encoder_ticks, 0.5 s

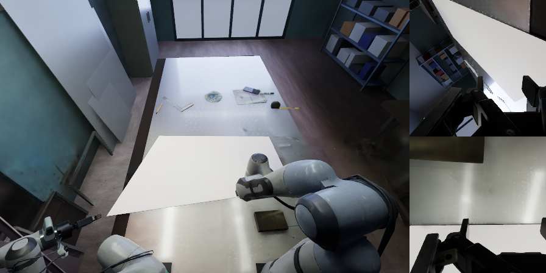R joints 30 -5 -17 -158 -3 151 7, 369 -199 86, -4 0 -100, -16 99 0, 88. L joints 153 53 -70 -135 -6 108 67, 227 572 150, 59 -74 -33, 23 55 -81, 53. Camera -128 31 1109, 68 1 -73, 1 -100 -1
2391,1989,1855,251,2016,3768,2125,88,3792,2656,1253,514,1979,3275,2806,53

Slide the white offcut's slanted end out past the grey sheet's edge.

2446,2007,1928,239,2024,3825,2248,88,3702,2759,1463,639,1849,3265,2711,52
